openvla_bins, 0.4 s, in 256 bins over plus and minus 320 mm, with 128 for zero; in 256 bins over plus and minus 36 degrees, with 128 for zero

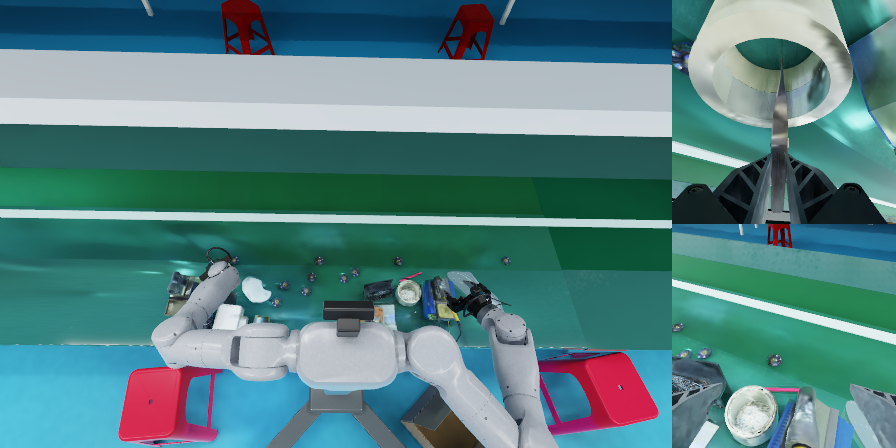R 417 220 1188, -33 -40 86, 93 -32 20, 82. L -521 162 1417, -48 -10 87, -72 61 -33, 9. Camera 1436, 2 -48 -88

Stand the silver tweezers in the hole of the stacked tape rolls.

128 128 128 128 128 128 253 128 130 131 128 128 128 0
